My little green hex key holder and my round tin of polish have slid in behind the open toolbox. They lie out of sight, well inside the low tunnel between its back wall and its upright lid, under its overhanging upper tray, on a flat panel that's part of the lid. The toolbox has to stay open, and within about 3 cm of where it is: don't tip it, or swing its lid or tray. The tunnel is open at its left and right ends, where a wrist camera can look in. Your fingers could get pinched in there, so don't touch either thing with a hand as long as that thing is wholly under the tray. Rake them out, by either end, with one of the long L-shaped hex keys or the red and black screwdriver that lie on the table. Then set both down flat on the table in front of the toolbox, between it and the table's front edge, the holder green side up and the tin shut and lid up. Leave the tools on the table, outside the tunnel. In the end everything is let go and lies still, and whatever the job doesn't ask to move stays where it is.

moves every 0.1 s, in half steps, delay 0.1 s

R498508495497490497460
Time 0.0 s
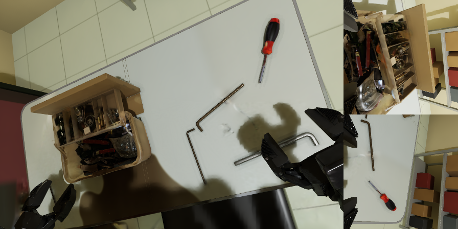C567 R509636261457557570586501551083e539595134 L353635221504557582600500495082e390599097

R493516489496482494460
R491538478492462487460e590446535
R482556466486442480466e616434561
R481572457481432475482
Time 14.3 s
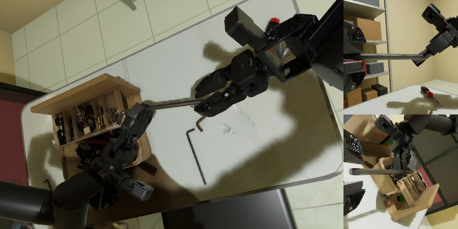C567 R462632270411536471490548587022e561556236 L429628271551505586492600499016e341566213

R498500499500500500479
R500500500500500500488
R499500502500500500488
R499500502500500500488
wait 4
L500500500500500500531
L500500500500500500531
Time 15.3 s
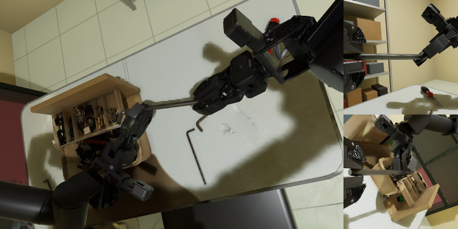C567 R461632270411536471490548587013e561556236 L429628271551505586492600500018e341566213

L500502500499500502526
L501504498497500501511
hold
hold
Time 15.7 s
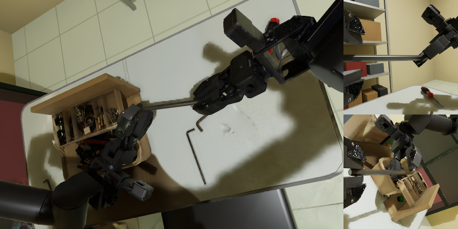C567 R462632270411536471490548587013e561556236 L429628271551505586491600499044e341566213

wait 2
L491500484
L481498470
R499510510504500499490 L451498441498496495500
R497522520511498499490 L426498420494490487500
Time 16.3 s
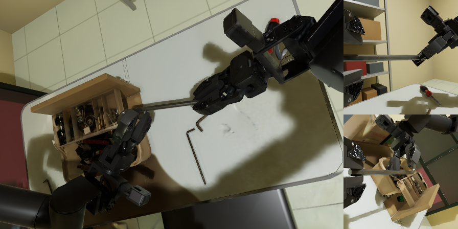C567 R461632271411536471490547588013e559557238 L425627265551504586493600499044e337565207

R495550547522496497490 L395510436476476464500
R492570567531496496490 L378512462462464445500
R492586580537496496490 L364510485458456437500
R492592584540496495490 L365510492459454433500e439492295
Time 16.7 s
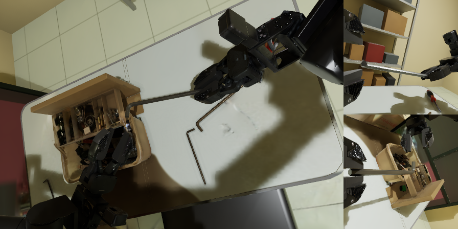C567 R459647285414545477487523596013e549564246 L400630254531514594538589475044e324564174

R494598585538496494490 L362510497459452433500e469520251
R495598583535496495490 L360508494459450433500
R499596559525498496490 L366502477462450432500
R502592537516500497490 L371498458463448430500
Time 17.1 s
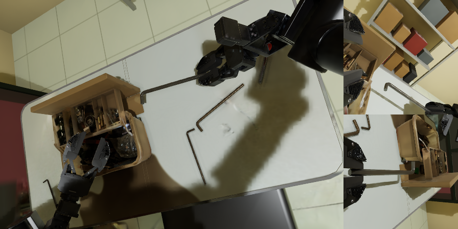C567 R457664298415551485484503599013e538575251 L378633251514533593578555469044e325566134

R505572516507500498490 L379498427464452437500e599486341
R504550506 L398504404468460447500e590448381
R504522506 L424512389472468459500
R501506504 L440510386478474467500
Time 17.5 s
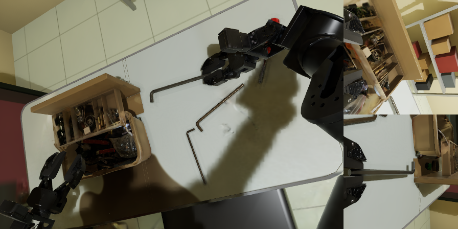C567 R458675300416552486484501599013e530586251 L357634231505552585599508489044e346564102

R499498504 L462510415484482480500
L473506444491488490500e531448477
L493502472496496494500e508464494
L494506485
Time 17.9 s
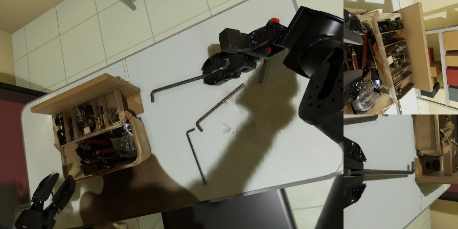C567 R458675300416552486484501599013e530586251 L353635222504557582600500495044e355557094

L496504494
L495504496
L497504497
hold
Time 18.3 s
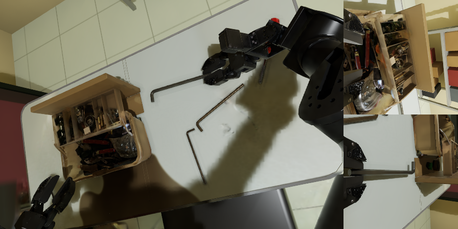C567 R458675300416552486484501599013e530586251 L353635221504557582600500495044e355556094

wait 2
R487494502514498503490
R475488506526494505490
R463480504535490508490
R454478503544490509490
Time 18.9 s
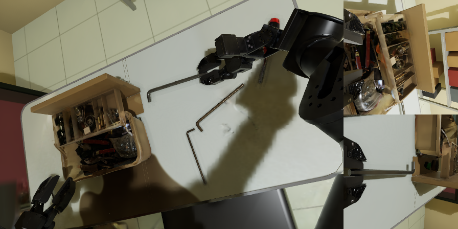C567 R453673302414551492481482597013e529585252 L353635221504557582600500496044e355556094

R452478498543490510490
R454478497539490509490
R458482498537492509490
R460482499535494510490
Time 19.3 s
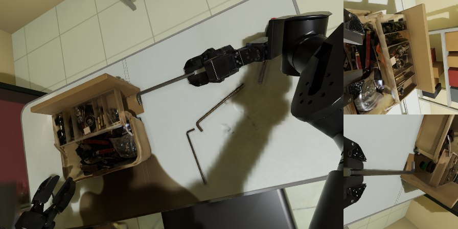C567 R443668302411546502477452585013e527583254 L353635221504557582600500496044e355556094

R460484495535492510490
R460486495535492510490
R455484495537494510490
R451484494538494511490
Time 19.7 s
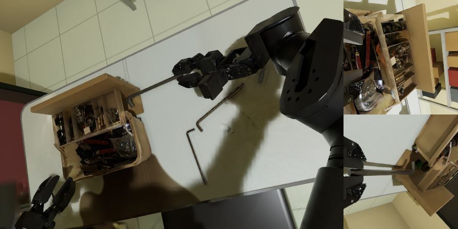C567 R435666301408538508477429567013e523582255 L353635221504557582600500496044e355556094

R439482487544494515490
R431484485549492517490
R419490477552492520490
R412494474556492521490e462540493
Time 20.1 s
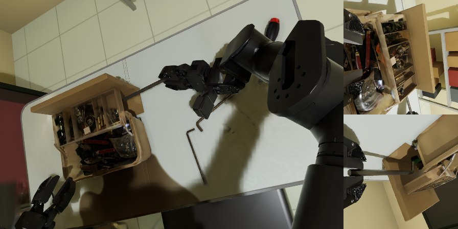C567 R421662298404522514484408535013e518583256 L353635221504557582600500496044e355556094

R404508465546492520490e448556486
R398510469536496523490
R401520474521500518490
R408532477506502513490
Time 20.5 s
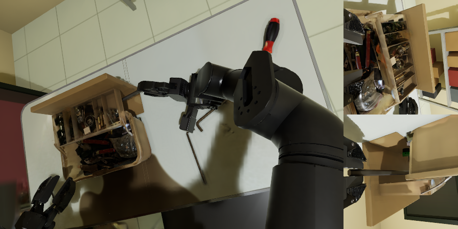C567 R399664291401504513497400509013e504593252 L353635221504557582600500496044e355556094

R423528484501502511490
R434522488497502508490
R449514495
R453508495
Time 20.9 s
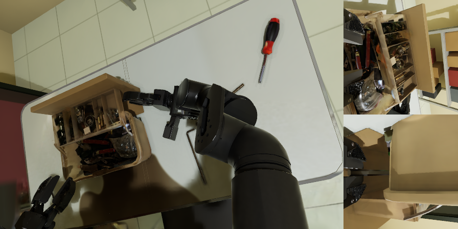C567 R383668286401498513503401510013e487604244 L353635221504557582600500496044e355556094

R463506496
R470504496
R481504500
R484500503
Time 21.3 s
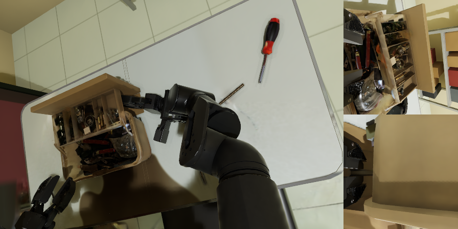C567 R377669284401499513502400509013e482606240 L353635221504557582600500496044e355556094

R490502505503502497490
R494504506505502491490
R497506501506500487490
R494500498506498489490e540492520
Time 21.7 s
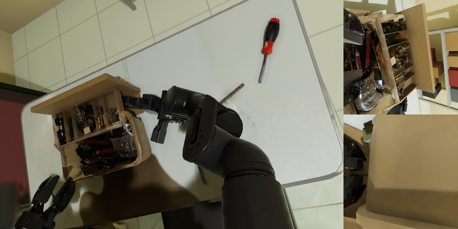C567 R376671286401505515496400507013e485606241 L353635221504557582600500496044e355556094

R509496499502498494490e542498512
R532496511
R554498514501504498490
R563496513
